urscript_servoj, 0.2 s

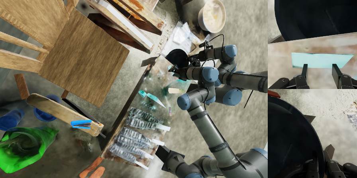R joints -107 -108 -154 1 108 25, 293 -444 429, 22 26 -94, -62 -70 -35, 12. L joints -135 -129 -85 -56 90 54, 392 -276 493, 0 1 -100, -98 18 0, 44. Camera 967 3 1313, -41 -6 -91, -80 -45 39
servoj([-1.8699, -1.8918, -2.6861, 0.0173, 1.8929, 0.4360]) # right
rq_move(219) # right
servoj([-2.3594, -2.2452, -1.4910, -0.9729, 1.5752, 0.9500]) # left
rq_move(128) # left

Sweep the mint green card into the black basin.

rq_move(255) # right
servoj([-2.3806, -2.2568, -1.4749, -0.9779, 1.5753, 0.8837]) # left
rq_move(129) # left
